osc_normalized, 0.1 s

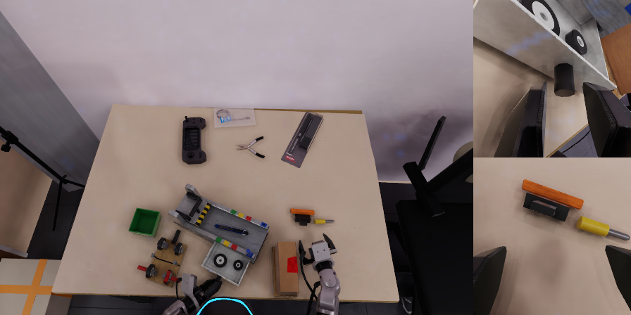R 336 -270 42, 89 18 -41, 27 -95 17, 82. L 181 55 28, 64 -69 -35, -28 -63 72, 30. Camera 67 -24 1099, 48 3 -88, 5 -100 -1

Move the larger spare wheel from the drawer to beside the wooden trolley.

[0.000, 0.000, 0.000, 0.000, 0.000, 0.000, -1.00, -0.010, 0.016, 0.011, 0.000, 0.000, 0.000, 0.25]
